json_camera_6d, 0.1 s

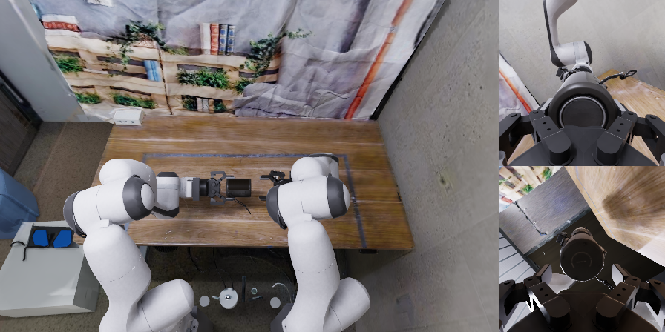R 48 92 1223, -100 0 -2, -1 93 37, 85. L -67 92 1222, 100 1 2, -1 100 0, 77. Camera 1239, 1 -55 -84
{"right": {"position": [0.048, 0.092, 1.223], "rotation": [-0.016, -0.375, 0.927, -0.011, 0.927, 0.375], "gripper": 0.085}, "left": {"position": [-0.067, 0.092, 1.222], "rotation": [0.018, 0.003, -1.000, -0.009, 1.000, 0.002], "gripper": 0.077}}

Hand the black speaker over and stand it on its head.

{"right": {"position": [0.039, 0.092, 1.223], "rotation": [-0.017, -0.375, 0.927, -0.010, 0.927, 0.375], "gripper": 0.085}, "left": {"position": [-0.067, 0.092, 1.221], "rotation": [0.016, 0.002, -1.000, -0.008, 1.000, 0.002], "gripper": 0.037}}
